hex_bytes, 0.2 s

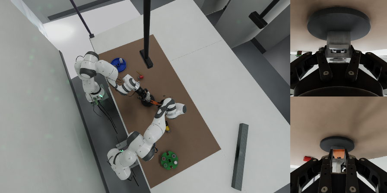R 136 1363 354, -57 75 33, -47 2 -88, 29. L 26 1392 424, 66 56 -50, 60 1 80, 55. Camera 1453, 0 95 31, 100 0 0

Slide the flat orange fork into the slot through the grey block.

8027FD8057F6800800FF9800800800800800800D40
